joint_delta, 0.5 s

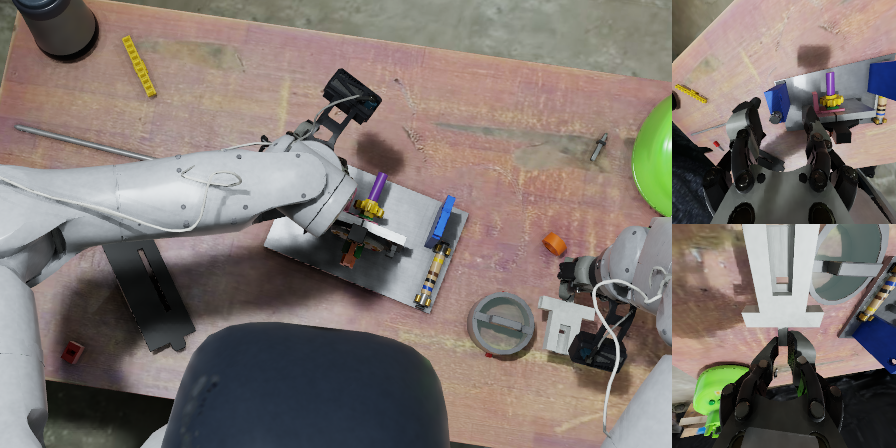R joints 32 -73 -101 -98 -101 12 -15, 332 -339 95, -3 14 -99, 9 99 13, 12. L joints 12 -68 3 -93 22 47 -64, 446 44 174, 37 -1 -93, -44 -88 -16, 55. Camera 181 -15 1303, 15 2 -99, 15 -99 0

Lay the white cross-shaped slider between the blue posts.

R528518558535607486398488 L508526535398600533531501
